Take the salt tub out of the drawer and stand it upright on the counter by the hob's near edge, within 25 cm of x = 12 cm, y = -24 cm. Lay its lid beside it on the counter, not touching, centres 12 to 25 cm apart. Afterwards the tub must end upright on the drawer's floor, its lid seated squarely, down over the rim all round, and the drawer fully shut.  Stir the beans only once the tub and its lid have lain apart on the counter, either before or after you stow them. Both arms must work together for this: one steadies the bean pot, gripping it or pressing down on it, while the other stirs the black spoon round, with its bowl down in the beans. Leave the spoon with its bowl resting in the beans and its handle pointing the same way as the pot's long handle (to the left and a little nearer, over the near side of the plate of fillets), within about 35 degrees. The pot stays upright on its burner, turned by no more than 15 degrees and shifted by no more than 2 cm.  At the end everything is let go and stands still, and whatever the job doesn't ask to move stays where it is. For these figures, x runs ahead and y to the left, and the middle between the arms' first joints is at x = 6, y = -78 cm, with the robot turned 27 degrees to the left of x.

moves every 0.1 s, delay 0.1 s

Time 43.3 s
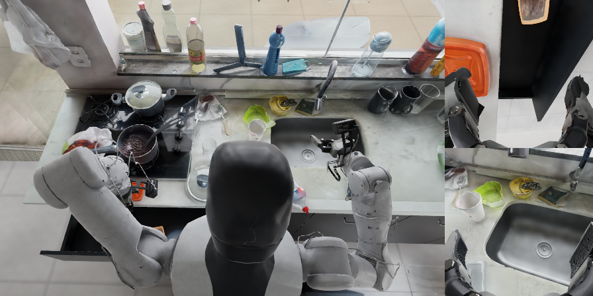C560 R595712386475528593597500526120e621747271 L411770327498599486517486402101e418637308

L518545457496498499500e478526523
L518556469501500495500
L510563479505499490500
L506566485507499485500
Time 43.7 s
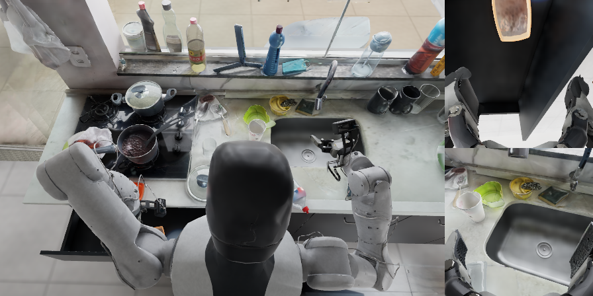C560 R595712386475528593597500526120e621747271 L417791315504599489517488402101e408650313

L495564493510496480500
L488561496512494477500
L484550496509493482500
L488538496506494487500
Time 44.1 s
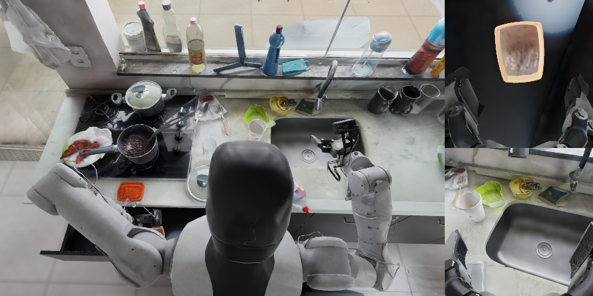C560 R595712386475528593597500526120e621747271 L415814314534594506521499402101e390673311

L495520500503497493500
L496507498
hold
hold
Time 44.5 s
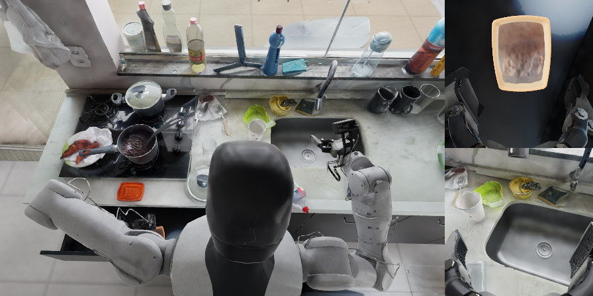C560 R595712386475528593597500526120e621747271 L414819315539592510523501403101e384684306

hold
L505512500
L509523501
L510525500
L509522499
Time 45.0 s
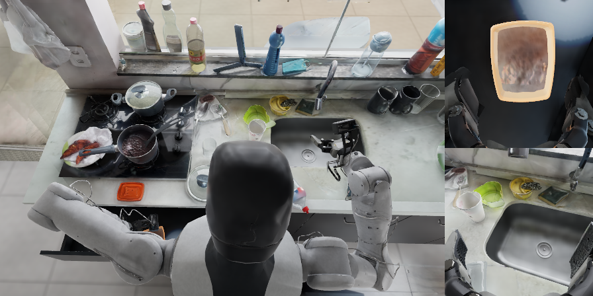C560 R595712386475528593597500526120e621747271 L417826315539591510523501403101e383689307

L507516499
L505512499
L502506500501501500461
L500502500501501500461
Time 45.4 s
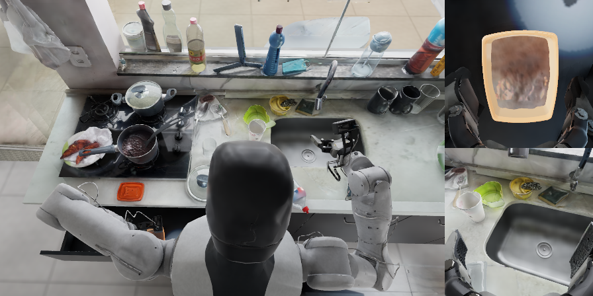C560 R595712386475528593597500526120e621747271 L419830315539591510523501403088e384694308

L500501500500500500474
L500501500500500500489
L500501500500500500489
L500500499500500500489
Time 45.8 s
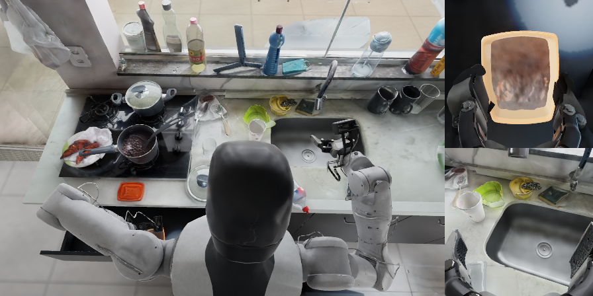C560 R595712386475528593597500526120e621747271 L419829315540591510522501402074e384691308

L500500499
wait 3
L502487499500503500490
L505473498500506499490
L513455500500511498490
L518443501500516498490
L517435502501512499490
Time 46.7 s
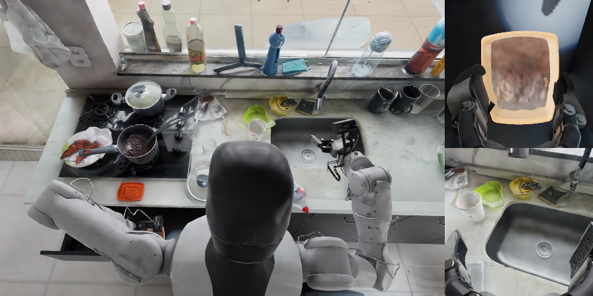C560 R595712386475528593597500526120e621747271 L423815314542591503507500400074e387678308

L513432499501507500490e529430502
L512431503501504501490
L511432511
L512438525501502501490
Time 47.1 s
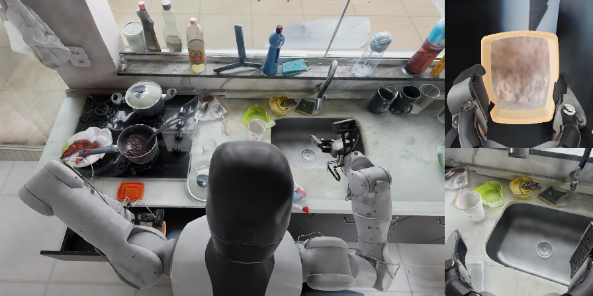C560 R595712386475528593597500526120e621747271 L429787315542591500501500400074e399653308

L513444535501503501490
L514454550502505501490
L514464558502505501490e528483502
L511481563503504501490e517499516
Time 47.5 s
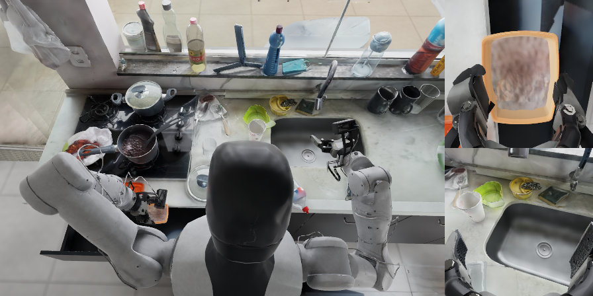C560 R595712386475528593597500526120e621747271 L434768332542591498497499400074e412640306

L509495561502503501490
L506510541
L503518526
L501518509
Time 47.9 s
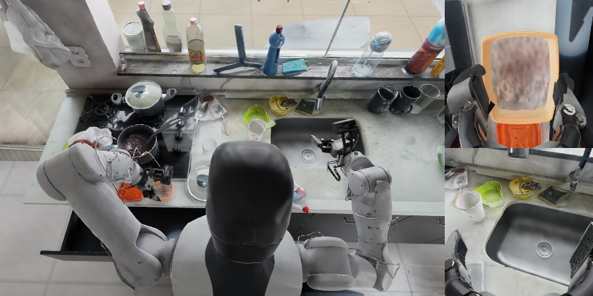C560 R595712386475528593597500526120e621747271 L437770350541591499494501400074e415642313

L500513504
L500506501
L500502501
hold
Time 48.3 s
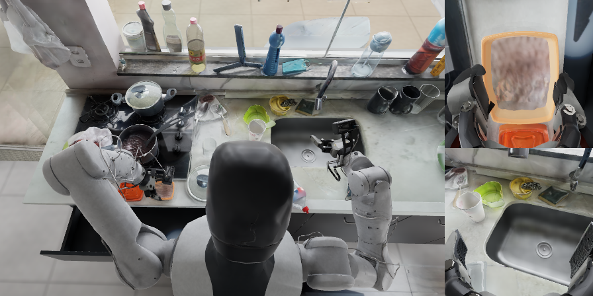C560 R595712386475528593597500526120e621747272 L436773351541591498494501400074e414646317

hold
R484500499501493494500 L500500501501500500527
R468500498503485488500 L500500500500500500527
R448501495504477483500 L501484502504500502519
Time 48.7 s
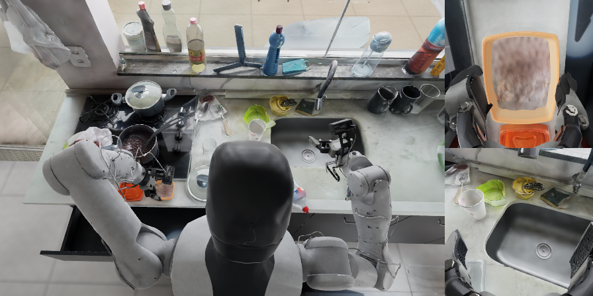C560 R588712386468528590593491536120e623744273 L436773351541591499494501400095e415643315

R436502492505473479500 L501468506507499504500
R428503489506470477460 L503466517517494511461
R426504487506470477460 L505474525524490517461
R427506484506472479460 L510478524523487519473
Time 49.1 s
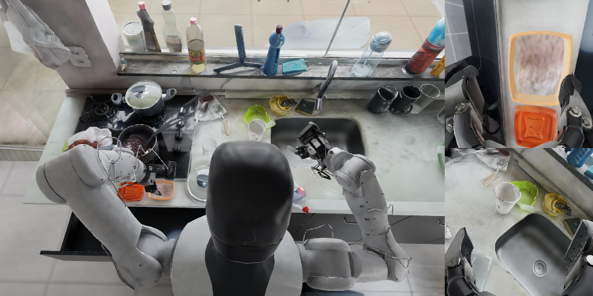C560 R560713381443536574563462567089e628736281 L437762359526594523502524403068e422635307

R427506482507474481460 L512479527521484519491e528483487
R426506479507476484460 L514476531516482520500e532489496
R426506476506478486460 L517472535512479519500
R426508474506481489460 L519466542506479517500
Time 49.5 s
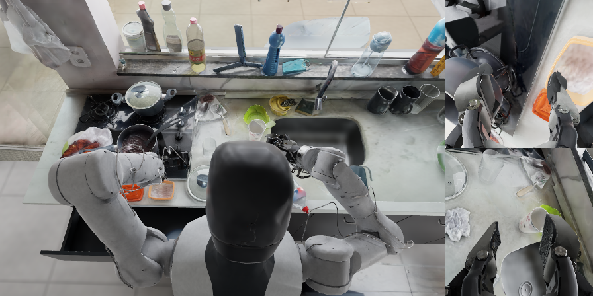C560 R531718373431547556526444579033e624733298 L440753373487587548520550416060e435630305

R426509473506483492467 L518463545501478515500
R426512472505486494483 L517459549495480511500
R426513472505489495500 L517459548490483507500e518517529
R425513475504493497500 L511460552485487502500e502527540
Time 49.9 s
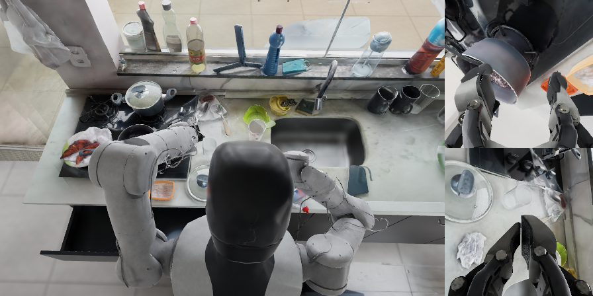C560 R498723363427549547505436576000e604738317 L446735392458587527538544419060e449636315

R425514479504495498500e447502532 L508465553480491497500
R424514487505496498500e446496529 L499480549482499496500
R424514494506496497500 L495493544484505496500
R423513502508496497500 L496502523491503497500
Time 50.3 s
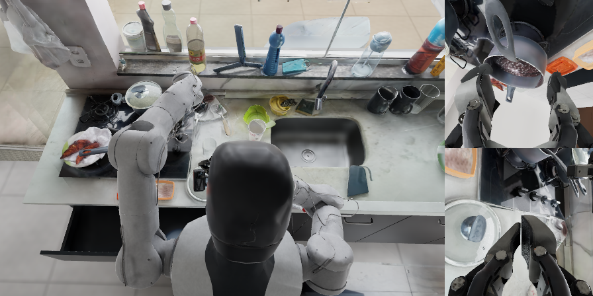C560 R468728360426547548500429570000e581738328 L446727408461592503540520411060e449647329

R424513509510495497500 L498503510
R427513516514493496500
R429513521516492495500
R431514526519490494500
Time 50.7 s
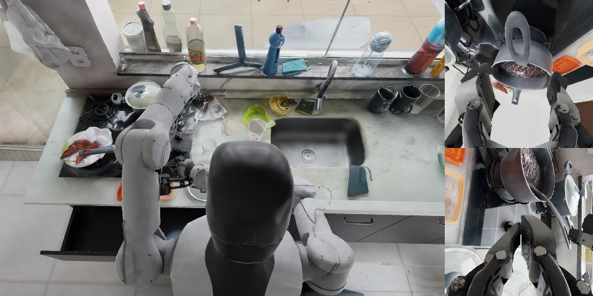C560 R441731365423541549492418556000e562733332 L446728409462592503540519411060e450652333

R432514528521489494500
R443516528520490495500 Le507499499
R452516526518491496500 Le507499499
R467517520512494497500 L498497500
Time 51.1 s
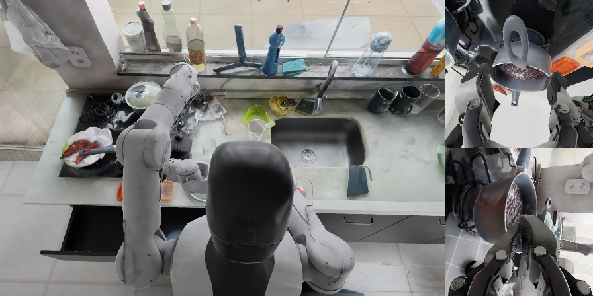C560 R414737376417531546480406527000e545724333 L446728409462593503540519410060e450652333

R478516514507496498500 L499498500
R490509507504498499500
R498503503
hold
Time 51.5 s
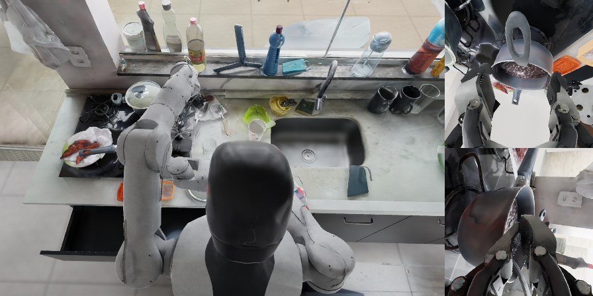C560 R410740379416530545478405522000e540721332 L445728409462593503541519411060e451652333

hold
hold
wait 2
R500503500
R500507499
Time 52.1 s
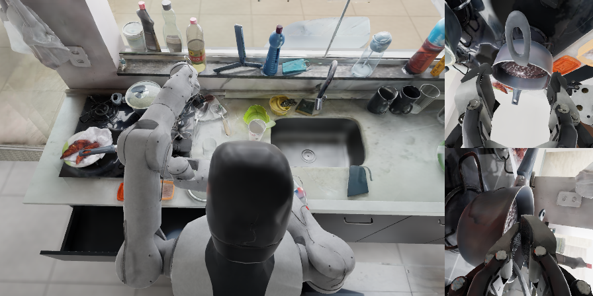C560 R410741379416529546478405521000e540721332 L446728409462593503540519411060e451652333

R500510499500501499500
R500507499
R500504499
R501505500
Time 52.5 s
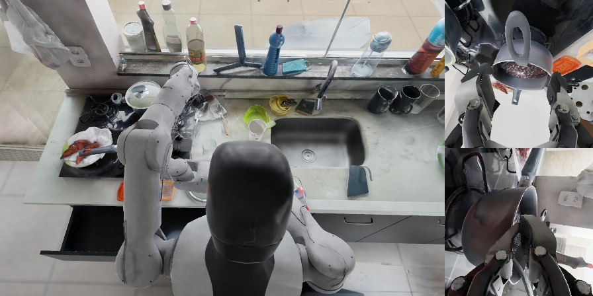C560 R410742379416529546478405521000e539722332 L446728409462593503540519411060e451652333

R501505500
R501506500
R501506500
R501506500
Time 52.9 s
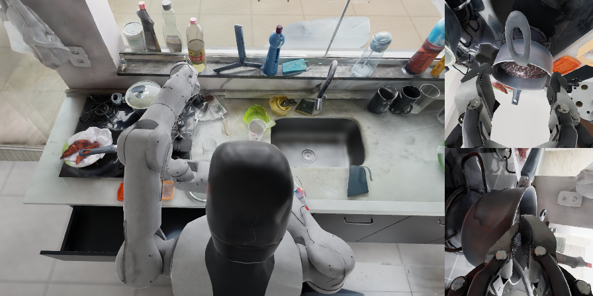C560 R410742379416529546479404520000e539722332 L446728409462593503540519411060e451652333

R501507500
R502507499
R502507499
R502508500
R502508500
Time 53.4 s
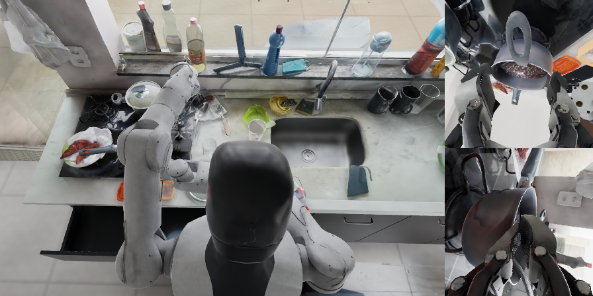C560 R410742378416528546479404520000e539722331 L446728409462593503540519411060e451654334

R502508500 L494516499494500502500
R502508500 L487532497488499503500
R502508500 L487534498491499502500
R502508500 L490525499496499501500
R502508500 L495511500499499500460
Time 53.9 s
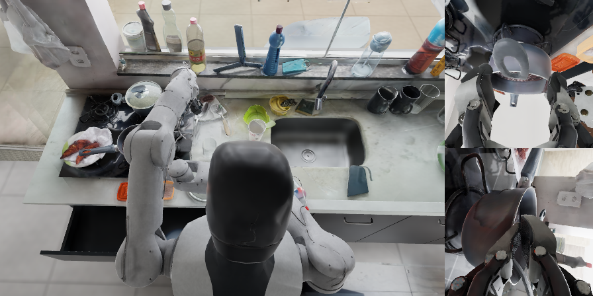C560 R410742378416528546479404520000e539722331 L442738408460591492540510409060e451661338

R502508500 L497505500500500500460
R502508500 L498501501500500500465
R502508500 L498500500500499500483
R502508500 L498500500500499500485
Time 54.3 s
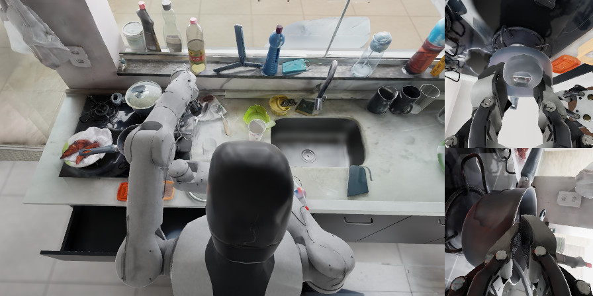C560 R410742378416528546479404520000e539722331 L441739408460591492540510409028e451662339

R502508500 L498500500500500500485
R502508500 L498500500500500500485
R502508500
R502508500
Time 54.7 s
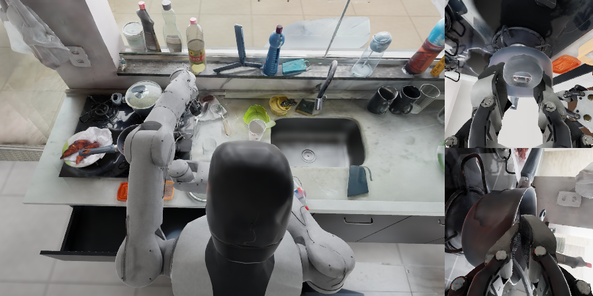C560 R410742378416528546479404520000e539722331 L441739408460591492541510409028e449657336

R502508500
R502508500
R502508500
R502508500
R502508500
R502508501
R502508501 L497488494508501494490
R502508501 L495476488516503488490
R503508501 L494460471520505482490
R503508501 L496454456521507479490e426439417
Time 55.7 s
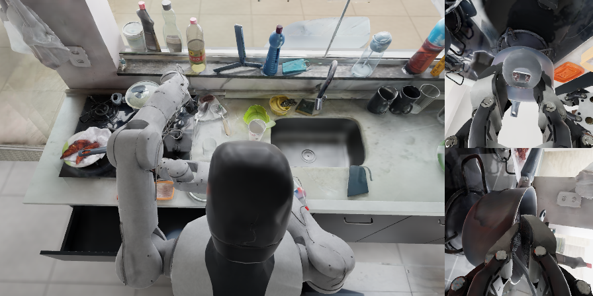C560 R410742378416528546479404520000e539722331 L439732404474596512538521410028e440646325

R503508501 L505465464513507482490e437468437
R503508501 L517479478505508486490
R503508501 L519491503502506494490
R503508501 L515495520501503498490
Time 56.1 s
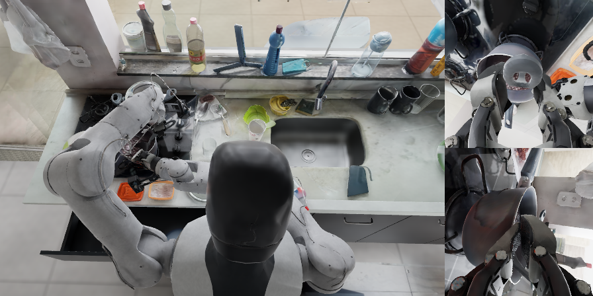C560 R410742378416528546479404520000e539722331 L442722395494597524534525409028e424636310

R503508501 L504499530
R503508501 L492500534e497519525
R503508501 L482499524e486518516
R503509501 L479500512
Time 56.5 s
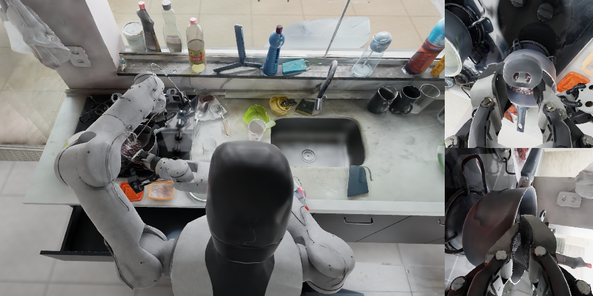C560 R410742378416528546479404520000e539722331 L437722405493597524533525409028e422639314

R503509501 L483499494
R503508501 L489499481
R503508501 L502498473
R503508501 L513497471500500498490e483496479
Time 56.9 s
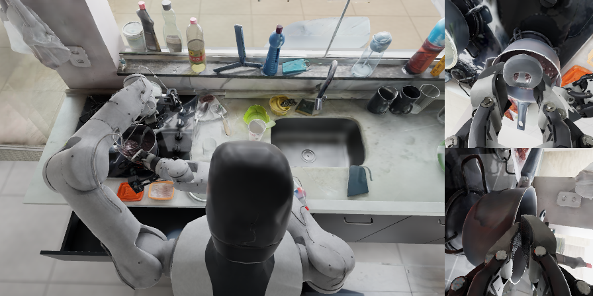C560 R410742378416528546479404520000e539722331 L433722399494597524534525409028e417640311

R503508501 L522497481e492499490
R503509501 L529497493
R503509501 L525497510
R503508501 L517498523
